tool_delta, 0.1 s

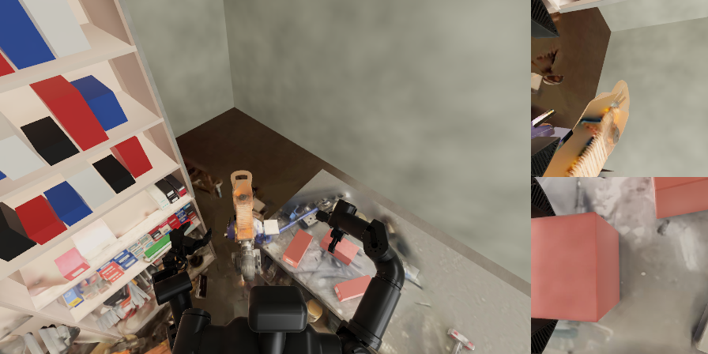R 386 1177 535, 11 99 -9, 64 0 77, 99. L -294 1001 561, 29 29 91, 95 0 -30, 103. Camera 1206, 1 76 65, 100 -1 0

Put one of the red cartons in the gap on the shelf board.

R501500500500501500457 L500500500500500500500
